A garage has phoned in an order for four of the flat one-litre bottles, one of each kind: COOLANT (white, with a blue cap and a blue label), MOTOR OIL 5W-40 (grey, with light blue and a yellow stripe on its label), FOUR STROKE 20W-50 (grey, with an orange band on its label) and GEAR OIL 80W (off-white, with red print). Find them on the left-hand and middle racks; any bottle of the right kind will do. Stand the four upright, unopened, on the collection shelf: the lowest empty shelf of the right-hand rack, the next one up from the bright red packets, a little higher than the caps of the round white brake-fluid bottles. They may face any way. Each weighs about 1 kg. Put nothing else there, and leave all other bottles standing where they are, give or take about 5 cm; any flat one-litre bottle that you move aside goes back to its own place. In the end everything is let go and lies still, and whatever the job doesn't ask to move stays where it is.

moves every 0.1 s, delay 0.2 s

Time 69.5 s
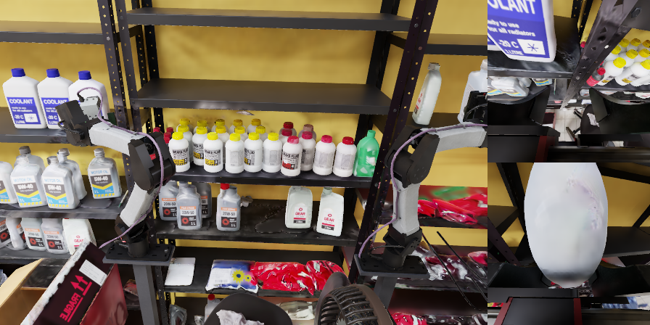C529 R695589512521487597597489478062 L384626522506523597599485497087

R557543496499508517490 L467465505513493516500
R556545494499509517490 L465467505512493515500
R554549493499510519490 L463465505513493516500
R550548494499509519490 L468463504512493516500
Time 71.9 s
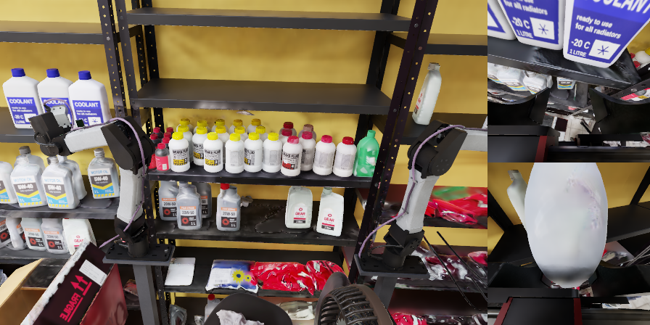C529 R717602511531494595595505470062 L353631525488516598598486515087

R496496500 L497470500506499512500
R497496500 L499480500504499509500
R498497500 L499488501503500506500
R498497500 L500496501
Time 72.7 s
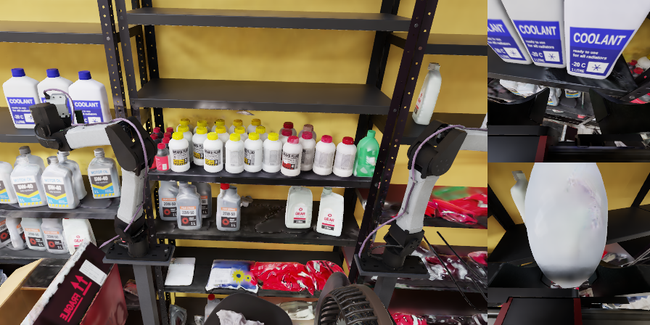C529 R716601511529493596596504471062 L351620525484507599599500516087

L501504500
L501504500
L501504500
L501504500
L501504500
L501504500
L501504500
L501504500
L501504500
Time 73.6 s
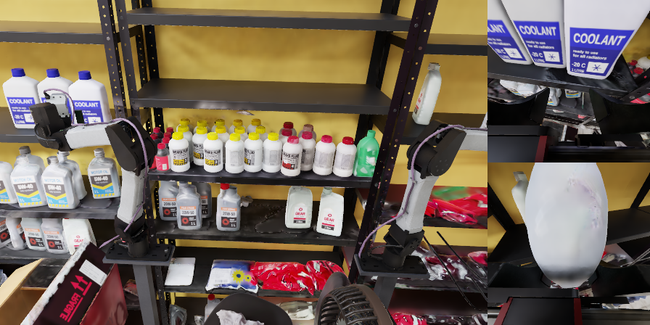C529 R716600511529493596596503471062 L351620525484507599599500516087

L500503500
L500502500
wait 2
R504498510 L500502507499500499460
R508496520499501500490 L501502514500500499460
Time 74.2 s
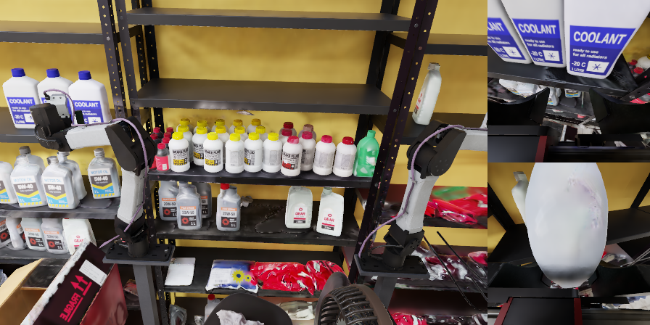C529 R716600511529493596596503471062 L351620525484507599599500516087

R512495530 L500502519500500499460
R517495538499501499490 L499502523500500499460
R524503540 L495502523501499500460
R530513539499504504490 L492499524501499501478
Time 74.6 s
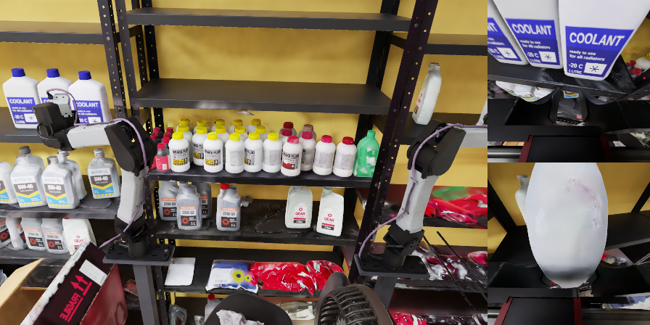C529 R714596516526492596596499473062 L353621528486508599599499515032

R533518538498506505490 L492495525502499503500
R533517538497506505490 L492492526503499503500
R531511538497506504490 L491488526504499504500
R528505539497505503490 L491486526504499505500
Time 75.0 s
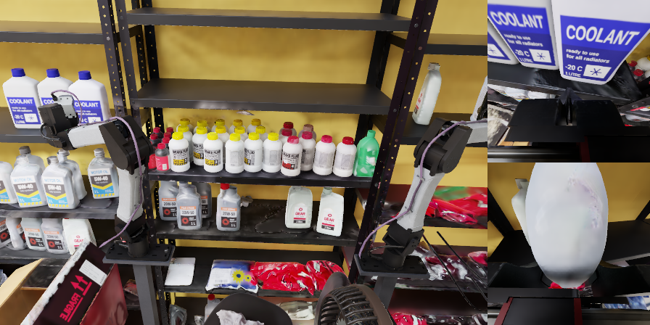C529 R717596529525491597597498475062 L354625534487510599599495514000

R526502538497504501490 L489486526504499505500
R524502539497504501490 L489486526504499505500
R524505539496503501490 L488487526504499504500
R523508540496503502490 L488487527504499504500
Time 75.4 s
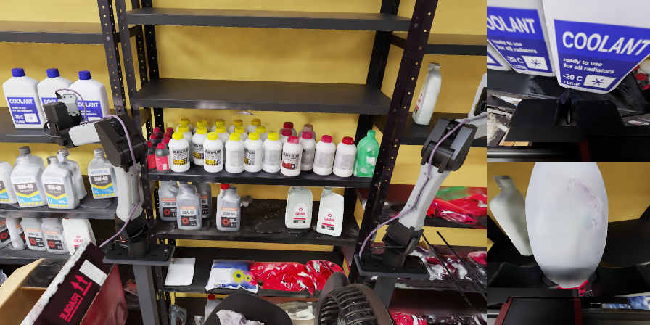C529 R723596541527495596596499473062 L353625541488510599599496513000

R520519532496503502490 L489488530504500504500
R517528523497503503490 L492488531503501504500
R513533513496502504490 L494490531503502503500
R513530508497502504490 L496491531503503503500
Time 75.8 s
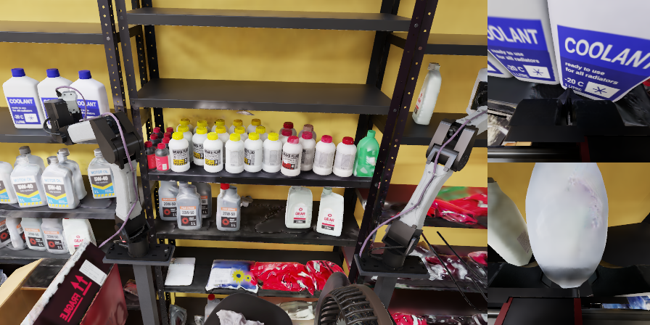C529 R726596552528497596596498472062 L350624546486509599599497514000

R512532506497501504490 L499492532503504502500
R510537506496500505490 L501492533503504502500
R510544506495500507490 L503493533503505502500
R510546506495500507490 L505493533503506502500
